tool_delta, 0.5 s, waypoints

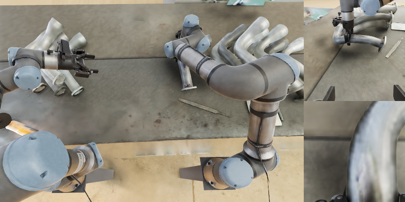R 209 908 707, 0 100 -1, 100 0 10, 58. L -259 669 491, 82 50 27, 32 0 -95, 87. Camera 970, 1 91 40, 100 -2 0

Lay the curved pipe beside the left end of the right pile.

R479611496500501454459 L500500500500500500501
